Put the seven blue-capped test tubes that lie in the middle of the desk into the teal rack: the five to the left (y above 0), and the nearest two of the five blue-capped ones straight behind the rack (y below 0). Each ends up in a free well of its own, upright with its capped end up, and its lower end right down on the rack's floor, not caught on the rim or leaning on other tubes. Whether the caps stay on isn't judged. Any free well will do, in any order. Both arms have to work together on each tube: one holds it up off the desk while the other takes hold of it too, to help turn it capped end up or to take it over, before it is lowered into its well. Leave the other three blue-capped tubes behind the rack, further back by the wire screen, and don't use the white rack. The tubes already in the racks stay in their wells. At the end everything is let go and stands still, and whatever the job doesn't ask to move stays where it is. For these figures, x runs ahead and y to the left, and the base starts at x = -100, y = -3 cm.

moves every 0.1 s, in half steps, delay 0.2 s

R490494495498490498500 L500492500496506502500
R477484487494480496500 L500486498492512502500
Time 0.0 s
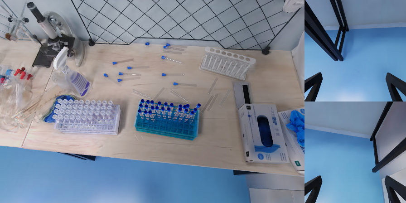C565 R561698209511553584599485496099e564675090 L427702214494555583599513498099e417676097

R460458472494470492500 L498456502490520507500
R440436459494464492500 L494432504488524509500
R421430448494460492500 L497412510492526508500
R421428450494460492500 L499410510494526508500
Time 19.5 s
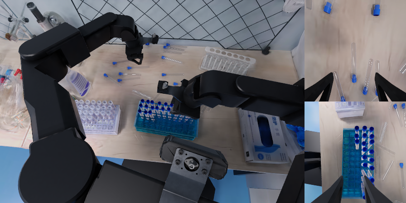C565 R511629303454588509517499599032e611588286 L481659379518598500502500400053e416593333

L506550498
L507558495
L508552497
L504536499
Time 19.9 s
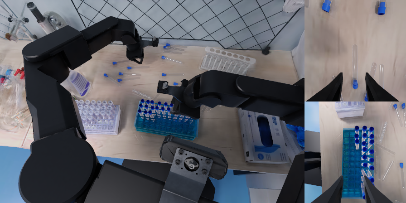C565 R511629303454588509517499599032e611588286 L481666379518598501502501400035e417595333

L502530499
L502528499
L502530495
L504524494498498501500
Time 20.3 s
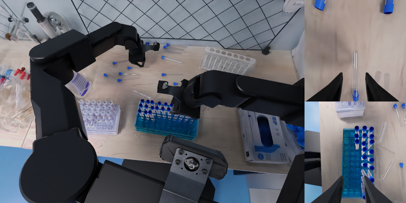C565 R511629303454588509517499598032e611588286 L482672380518598501503501400035e419598334

L503520497
L503520497
L503522497
L501520496
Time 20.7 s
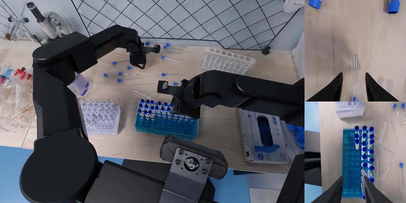C565 R511629303454588509517499598032e611588286 L483675380518598502503501400035e420600334

L501516496
L499514496
L501512497
L501510496
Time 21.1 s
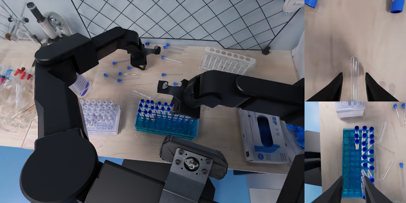C565 R511629303454588509517499598032e611588286 L483677380518598501504501400035e420601334

L501508496
L501508496
L501508496
L501508496
L499506496
hold
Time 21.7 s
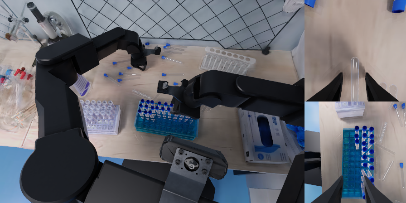C565 R511629303454588509517499598032e611588286 L483678379518598501504500400035e421601334

hold
hold
L500500500500500500465
L500500500500500500465
L500500500500500500478
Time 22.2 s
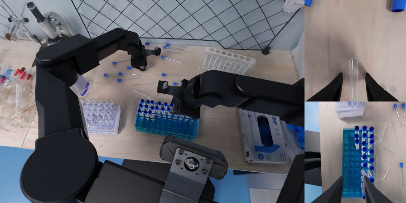C565 R511629303454588509517499598032e611588286 L483678379518598501504500400021e421601334

L500500500500500500491
L500500500500500500491
L500500500500500500491
R502498506508498493500 L500490500
R502496512516498486500 L500480500
R499496528524496479500 L503450501496494501491
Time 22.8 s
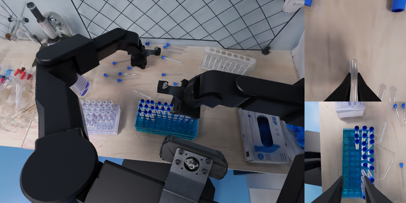C565 R511629303455589509517499598032e610587287 L483678379518598501504500400010e421601334

R493500534527492475500 L503424503495486504491
R492502524518494485500e469450520 L506430511503492501491
R496504531518496485500e470446517 L515432501500488500491
R504504545525496476500 L522434490493478505491
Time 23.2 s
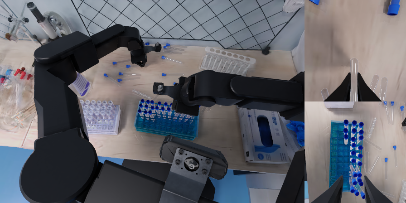C565 R511628308466591523513480597032e606580289 L483670379514599499510498401010e420598334

R496504536517498483500 L525442493498488501491
R492506532515496484500 L544446493500490500491
R501508544524498477500e457454517 L555454482493480505491
R496504537517498483500e460450514 L559458481496492499491e531462515
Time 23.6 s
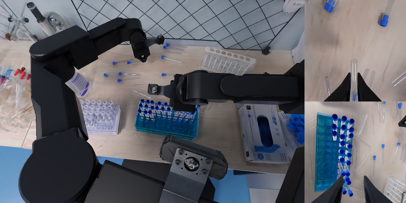C565 R513629314477591535507466594032e601572292 L484663378509600496526494404010e421594335

R496500536521496482500 L569460479497494499491e540454517
R502506546526498478500 L556464480494482508491
R497508533515498484500 L548474481495490504491
R492504532517496483500e452462513 L561474474494492502491
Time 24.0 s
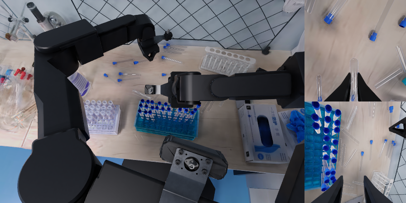C565 R514630321489587549500451587032e595564294 L494657375506600492541490409010e427590338

R500504547526498478500e445456513 L561468476493480505491e552458513
R496500537520496480500 L553468481496490501491e545448512
R495506534517496483500 L555462482499494504491
R504506545524498479500 L558468477492480507491
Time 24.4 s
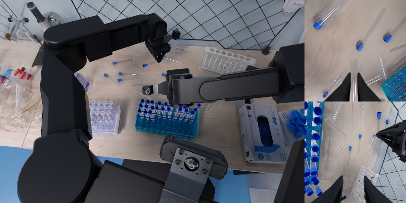C565 R513630327497581559491441580032e587559296 L505654371504599488549488414010e436587340

R500506536517500483500e450472509 L546478479495488504491
R495506534519496482500e444474509 L561470480496490501491e557454505
R507504542527496475500 L555466482493478505491e563446503
R503510533517498483500 L543466495501488508491
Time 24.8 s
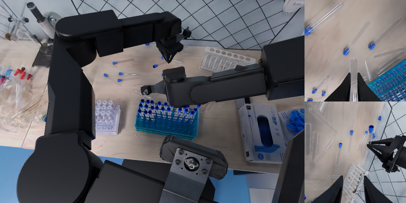C565 R514631333504571570482432571032e580556298 L514652365503598481561483423010e446582342

R501512525509498490500 L547472488497490503491
R504504528510500492500 L535480490495484504491
R506506528512500492500 L540476492495486504491e549460495
R499506520508498493500 L537474491496492501491e547456494
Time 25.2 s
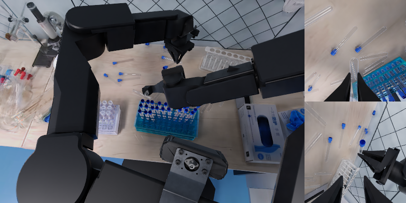C565 R517632338510564576475427564032e575554299 L522649363499598479570486430010e455576342

R499508515 L524472506504490505491
R499506515e506520506 L518480504499486503491
R499504515e510524505 L516486498497488503491
R498508513 L521486494496490501491
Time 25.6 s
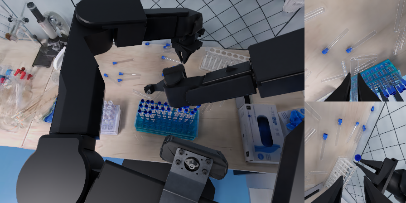C565 R518633341512561579470427561032e574555299 L527646361499597476575485436010e462572341

R500506513 L519484495496490501491
R500504511 L513484502498492501491
R500506511 L515482499497492499491
R500508513 L516482496496488501491
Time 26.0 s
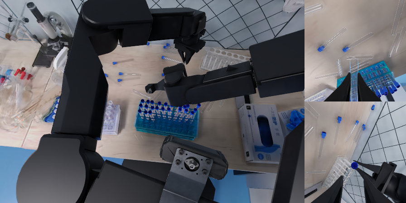C565 R518633342512561579470427561032e575556300 L530646360498597474579486441010e465572341

R500508511 L515482499498492501491
R499506509e510522505 L513484502
R498506505e510522505 L507484502
R498506505 L505484502
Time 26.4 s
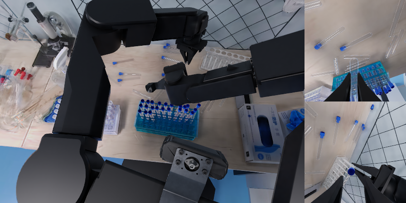C565 R519633342512560579470427561032e576556300 L532646359497596472582487445010e467572341

R496502508 L505484502
R496502508 L505484502
R496504506 L503488503
R498504501 L503492501
